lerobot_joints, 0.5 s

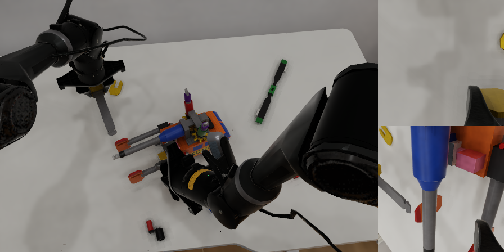R joints 55 133 -52 23 -36 92, 291 40 95, 55 46 -69, -65 -27 -71, 24. L joints -17 151 -120 14 50 -41, 524 185 82, 20 9 -98, 28 -96 -3, 30. Camera 19 24 718, 51 -6 -86, -11 -99 0
{"right_j1.pos": 55.2, "right_j2.pos": 133.1, "right_j3.pos": -51.5, "right_j4.pos": 23.0, "right_j5.pos": -36.2, "right_j6.pos": 92.1, "right_grip.pos": 24, "left_j1.pos": -17.1, "left_j2.pos": 150.9, "left_j3.pos": -120.0, "left_j4.pos": 13.6, "left_j5.pos": 50.4, "left_j6.pos": -40.6, "left_grip.pos": 30}

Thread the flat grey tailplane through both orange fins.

{"right_j1.pos": 55.5, "right_j2.pos": 134.0, "right_j3.pos": -51.6, "right_j4.pos": 24.5, "right_j5.pos": -37.9, "right_j6.pos": 92.5, "right_grip.pos": 24, "left_j1.pos": -18.5, "left_j2.pos": 147.8, "left_j3.pos": -113.0, "left_j4.pos": 16.7, "left_j5.pos": 45.6, "left_j6.pos": -47.9, "left_grip.pos": 19}
